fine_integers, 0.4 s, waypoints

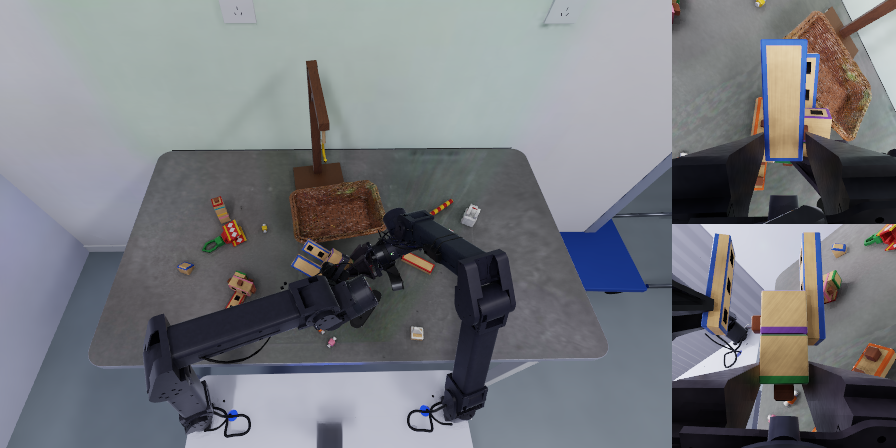R 303 -46 150, -29 90 -33, 78 2 -63, 31. L 256 7 211, 71 6 -70, 61 -54 57, 31. Camera -92 -8 955, 56 -2 -83, -3 -100 1
30251,-4636,15007,-16169,-10486,-3537,3130,25616,670,21116,23019,12852,9986,3114

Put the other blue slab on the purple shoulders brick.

30092,-4337,15799,-15793,-10148,-3578,44,26962,-686,21026,22866,12230,10464,84
